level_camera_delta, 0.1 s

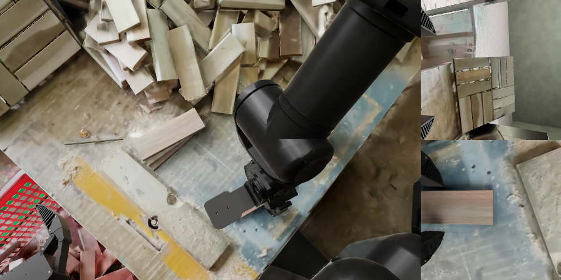R 105 800 101, 0 100 1, -49 0 87, 59. L -325 650 40, -53 25 81, 83 0 55, 94. Camera 825, 0 97 25, 100 0 0

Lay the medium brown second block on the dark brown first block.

R494489502500500500501
